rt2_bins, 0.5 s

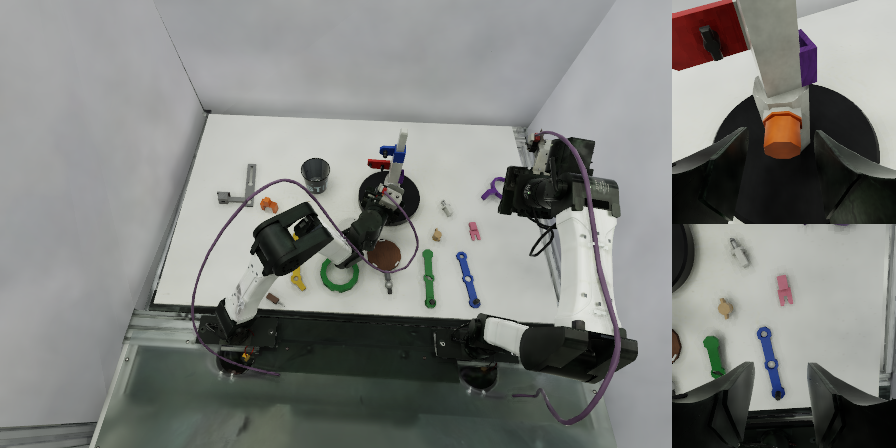R 268 -341 252, 56 -5 -83, -7 -100 1, 45. L 390 -71 97, 93 -36 0, -35 -93 -12, 54. Camera -159 42 930, 47 3 -88, 6 -100 0

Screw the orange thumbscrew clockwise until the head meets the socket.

0 128 128 128 128 128 128 132 127 127 128 128 128 126 255
